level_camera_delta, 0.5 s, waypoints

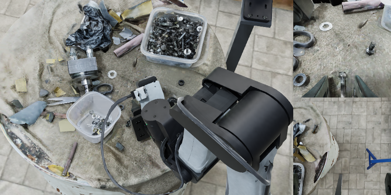R 40 470 788, -49 87 9, 19 1 98, 98. L -14 784 366, -39 50 77, 90 1 45, 30. Camera 792, 0 90 43, 100 0 0

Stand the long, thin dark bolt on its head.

R500500500 L502500501500500500496
